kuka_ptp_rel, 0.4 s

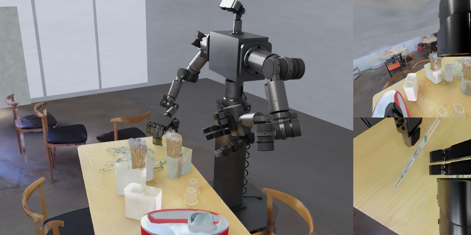R joints 119 -64 -14 26 -128 -69 7, 320 -293 24, 4 -5 -100, -100 -6 -4, 47, tips -107 -44 148, -122 -91 146, -103 -113 148, -51 -80 42, -35 -102 41. L joints -94 -58 -143 83 -98 -147 -18, 341 451 347, 94 0 -35, 11 -95 29, 168, tips -105 4 160, -204 186 113, -182 211 113, -47 84 40, -29 104 39. Camera 943 1677 945, -32 -88 -34, -94 34 0

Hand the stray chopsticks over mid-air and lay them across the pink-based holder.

R: PTP_REL {A1 -0.11, A2 -0.90, A3 -0.36, A4 -2.29, A5 0.13, A6 -0.73, A7 1.13}
R: GRIP(29.1)
R: SET_thumb({thumb_x -0.9, thumb_y -4.4, thumb_z -3.1})
R: SET_index({index_x 8.4, index_y 8.5, index_z -3.8})
R: SET_middle({middle_x 8.3, middle_y 8.9, middle_z -3.6})
